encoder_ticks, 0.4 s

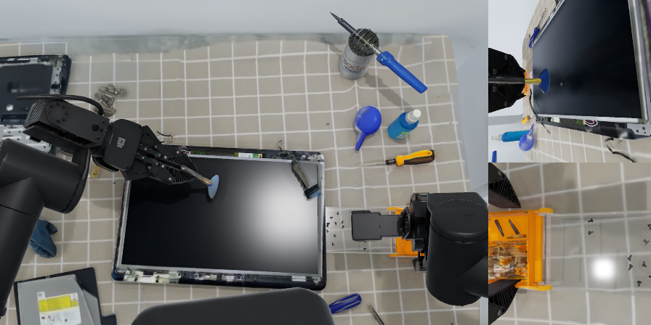R joints -35 -70 84 -130 10 67 46, 249 -334 5, -1 -14 -99, 100 -4 0, 87. L joints -15 29 -22 -94 176 -6 89, 352 74 118, -24 -78 -58, 96 -27 -3, 8. Camera 135 -14 1109, 23 -1 -97, -3 -100 0
1647,1250,3003,568,2163,2814,2574,87,1881,2380,1793,975,4047,1980,3055,8

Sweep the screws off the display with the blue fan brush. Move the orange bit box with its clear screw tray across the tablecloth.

1647,1250,3003,568,2163,2814,2574,65,1825,2404,1772,1085,4083,2061,3071,0
